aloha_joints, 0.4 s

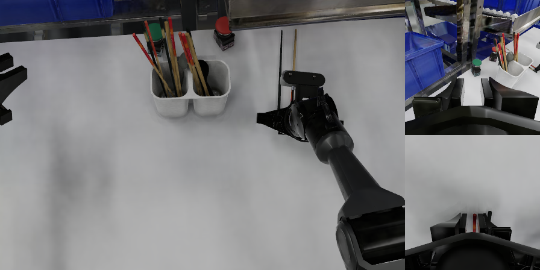R joints 12 127 -84 -5 39 21, 460 -214 15, 27 -2 -96, 10 100 1, 18. L joints 17 104 -81 -69 60 -91, 466 276 262, 65 -63 -44, -66 -75 9, 21. Camera 108 -30 1019, 31 0 -95, 1 -100 0
[0.300, 1.810, -1.415, -1.203, 1.039, -1.597, 0.24, 0.217, 2.219, -1.473, -0.088, 0.682, 0.369, 0.20]

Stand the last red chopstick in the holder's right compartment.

[0.300, 1.810, -1.415, -1.203, 1.039, -1.597, 0.25, 0.218, 2.233, -1.468, -0.092, 0.661, 0.387, 0.16]
